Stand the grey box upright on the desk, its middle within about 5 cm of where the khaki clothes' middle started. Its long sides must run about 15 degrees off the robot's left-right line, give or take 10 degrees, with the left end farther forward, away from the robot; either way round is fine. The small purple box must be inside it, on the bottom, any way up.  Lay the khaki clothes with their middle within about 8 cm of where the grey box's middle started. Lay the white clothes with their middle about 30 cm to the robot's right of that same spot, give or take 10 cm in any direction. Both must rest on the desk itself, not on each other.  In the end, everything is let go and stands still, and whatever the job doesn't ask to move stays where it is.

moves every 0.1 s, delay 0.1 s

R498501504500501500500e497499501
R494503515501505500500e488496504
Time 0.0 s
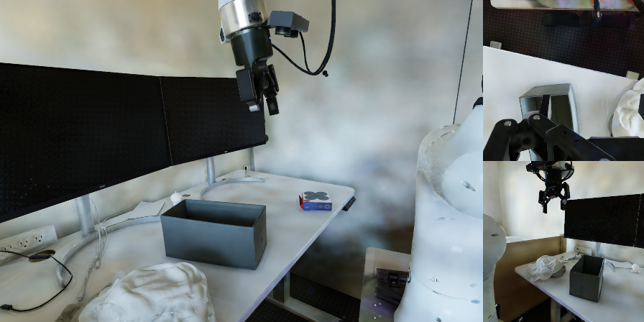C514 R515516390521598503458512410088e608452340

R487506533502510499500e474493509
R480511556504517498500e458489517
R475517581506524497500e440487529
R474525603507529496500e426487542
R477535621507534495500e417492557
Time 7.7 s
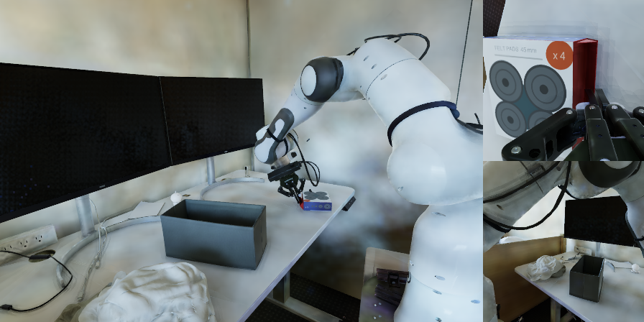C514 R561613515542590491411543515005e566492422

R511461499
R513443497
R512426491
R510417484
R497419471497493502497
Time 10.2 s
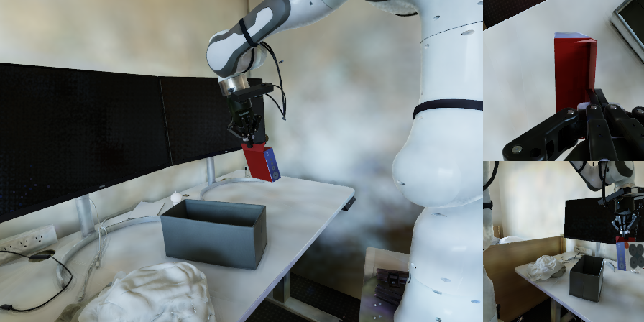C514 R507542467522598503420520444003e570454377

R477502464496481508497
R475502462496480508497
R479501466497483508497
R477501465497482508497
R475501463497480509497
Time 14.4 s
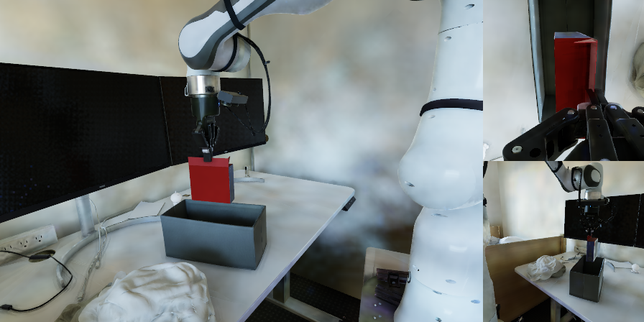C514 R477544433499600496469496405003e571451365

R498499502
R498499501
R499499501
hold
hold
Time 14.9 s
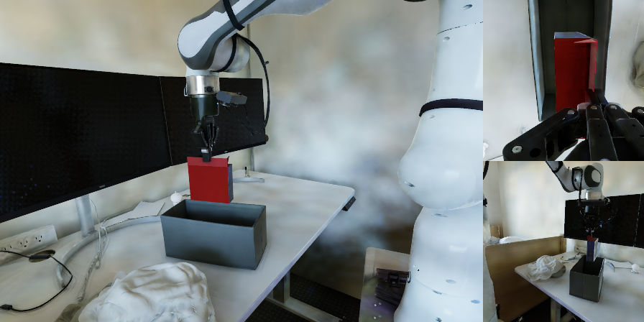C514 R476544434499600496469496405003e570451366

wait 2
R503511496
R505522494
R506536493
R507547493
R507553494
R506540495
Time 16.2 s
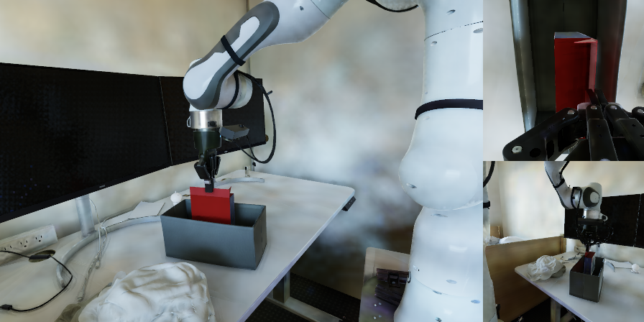C514 R477570431498600494470494405003e566454372

R505528500503500499497
R505523500503500499497
R505522500503501499497
R505519500503501499497
R505517500503501500497
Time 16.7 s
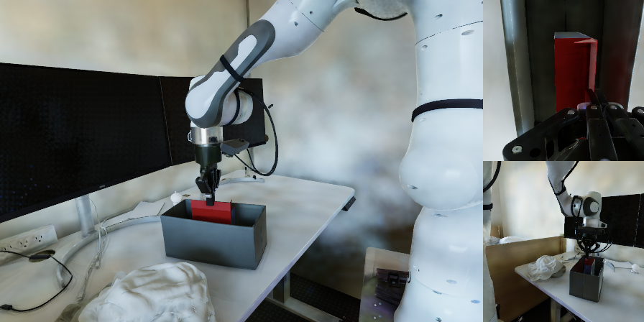C514 R476578431499600494471494405003e564455376

R505512500
R506511500
R506510500
R506511500503501499497
R506512500
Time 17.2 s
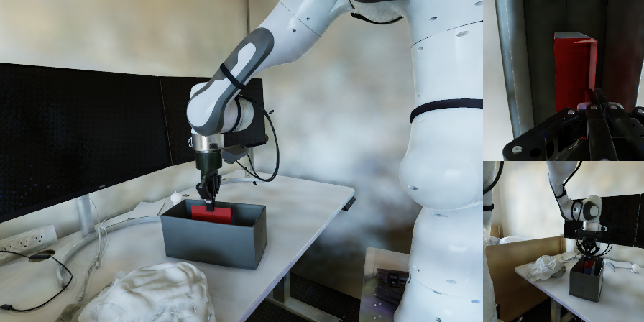C514 R476582432498600494471494405003e563456378

R505511500
R505508500
R505505500
R505503500
R506503499
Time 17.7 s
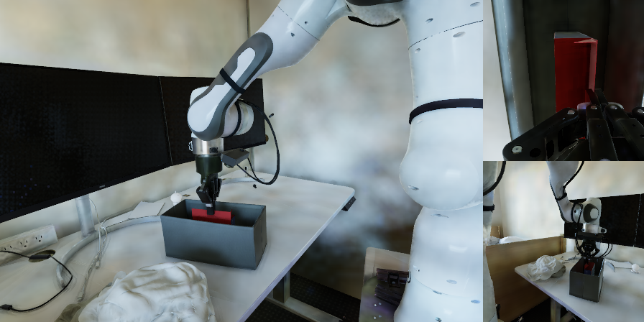C514 R476584432499600495470494405003e562457378

R506502499502501499516
R506502499501500500516
R506502499501500500515
R504500499500500500506
R502496500
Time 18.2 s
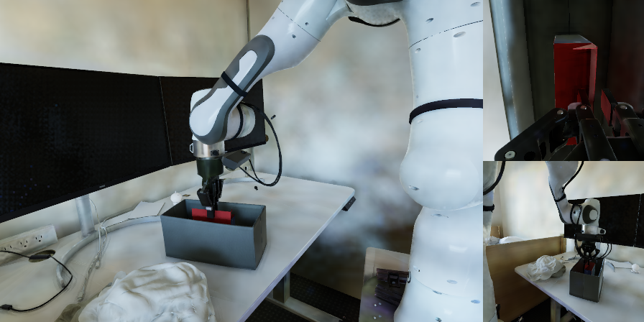C514 R478585431499600496470496405019e562457378

R500495500
R500495501
R500496500
R501498500
hold
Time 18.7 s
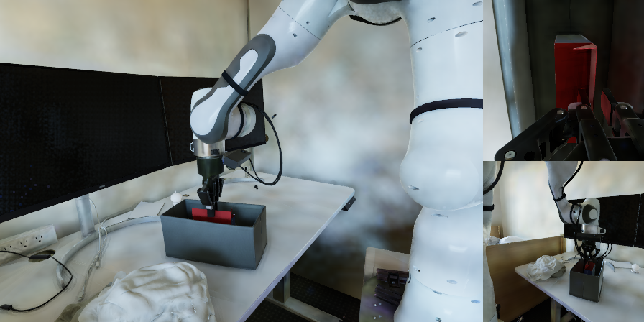C514 R477584432498600497470497405019e562456378

R501500498
R501500498
R501500497
R500500498
hold
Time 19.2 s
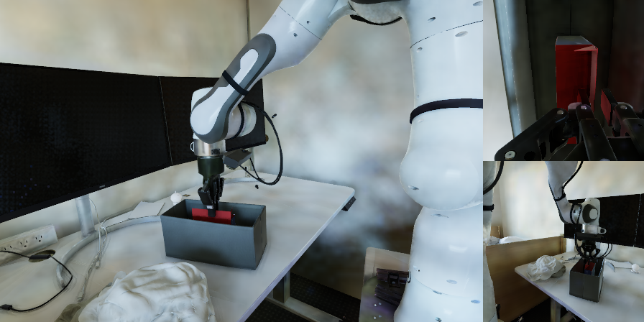C514 R478584432499600497470496405019e563456378

hold
hold
R498499499
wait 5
R499489500
R499477500
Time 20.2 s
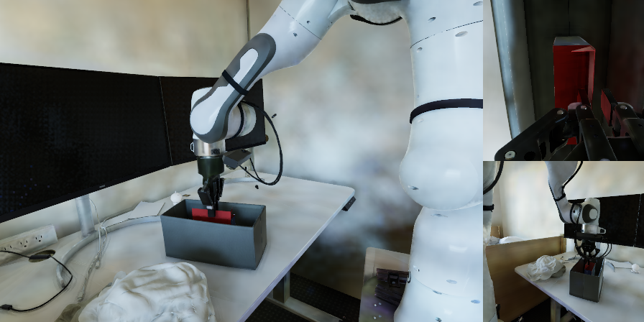C514 R478584431499600496469496405019e563456376

R494460490501499500529
R490448481501498500529
R483445464501497500527
R478447452502496500517
R475451445502496500508
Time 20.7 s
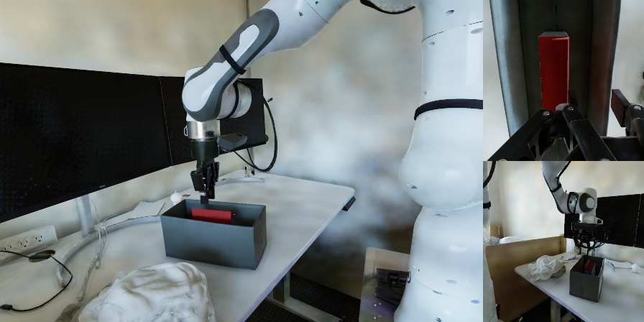C514 R474568423499600496473496404048e567453369

R473455442502497500500
R475463448501498500500
R478471455
R479477462501500500500
R485486475
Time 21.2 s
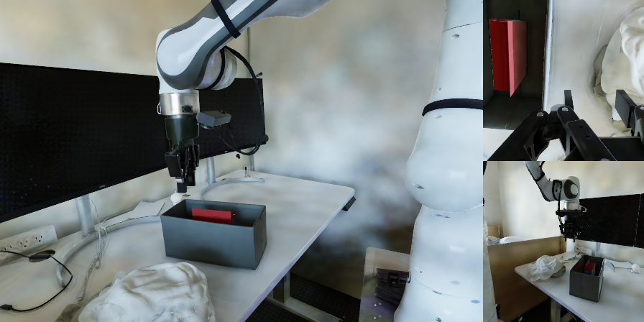C514 R464552402499600497479497402048e570451359

R483490474501500500500
R481492470501499500500
R478492464501498500500
R481494471
R480496470501498499500
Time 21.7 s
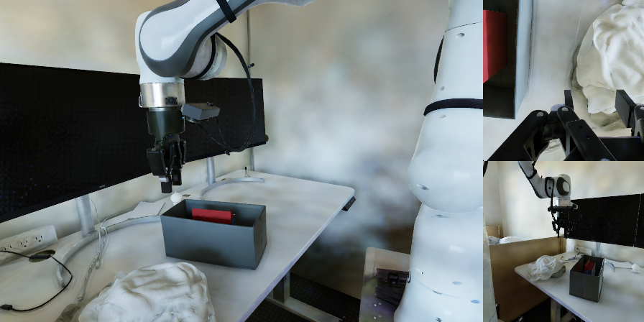C514 R459549389499600498484498401048e570450356

R479499469501498499500
R475500465501497499500
R478502474
R477504475502498499500
R478505478502498499500
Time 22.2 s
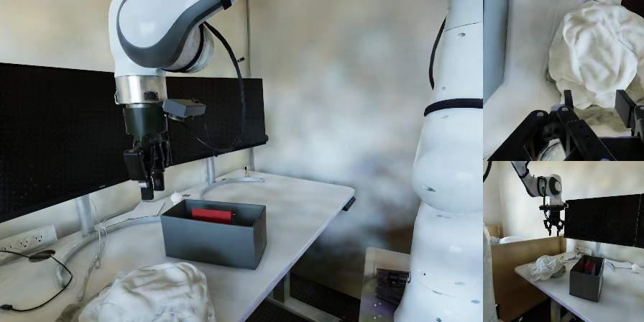C514 R454548376500600498489498401048e568451356

R477505479502498499500
R478505480
R480505484502499500500
R483505492
R485505495
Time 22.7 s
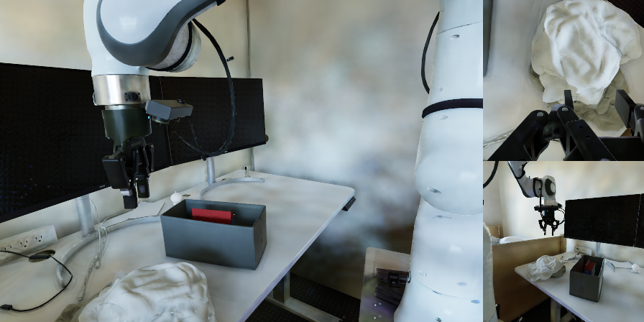C514 R450548368500600498493498400048e566451356

R485504496
R485504495502501500500
R485504494
R486505494502500499500
R486505494
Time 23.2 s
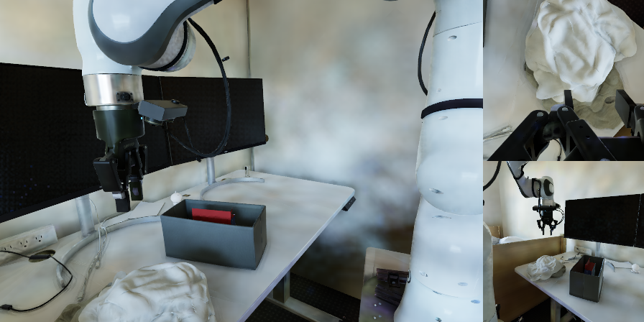C514 R448548365500600499494498400048e565452357

R487505496
R488505498
R489505501
R490504503
R490504503
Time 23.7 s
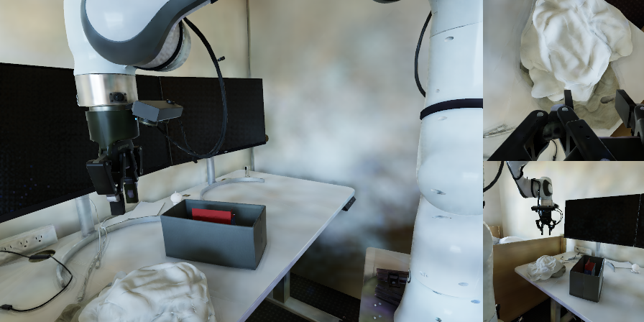C514 R447548364500600499495499400048e563452358

R491504502
R494504501
R497502501
hold
R501499501
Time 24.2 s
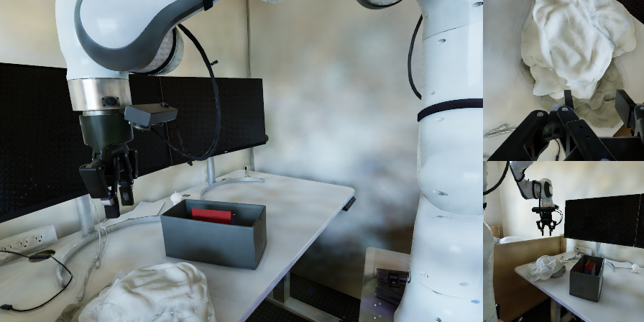C514 R445549364501600499494500400048e561453359

R502498501
R502498501
R502499501
R502499501
R502499501
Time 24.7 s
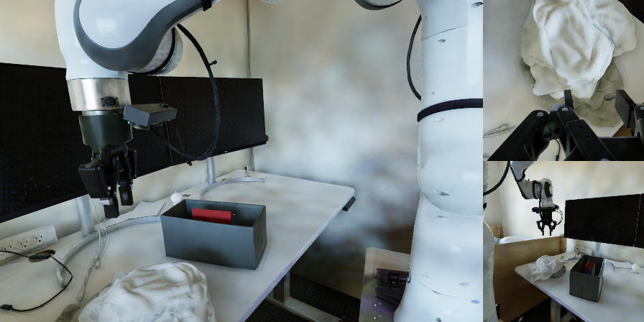C514 R445549364500600500493500400048e561453360

R502499501
R502499500
R502499500
R502499500
R502499500
R502500500
R502501500
R502501500
R502502500
R502501500
hold
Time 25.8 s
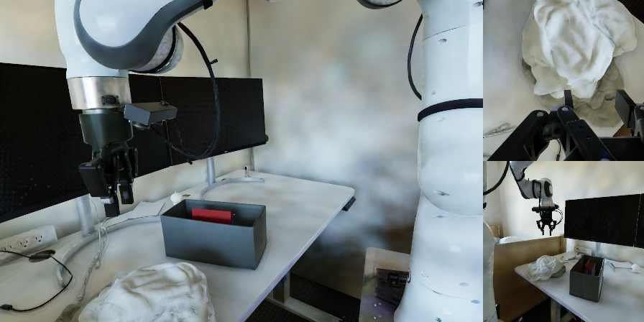C514 R445549364501600500494500400048e561453359

hold
hold
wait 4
R498509500
R498518500
R496532500
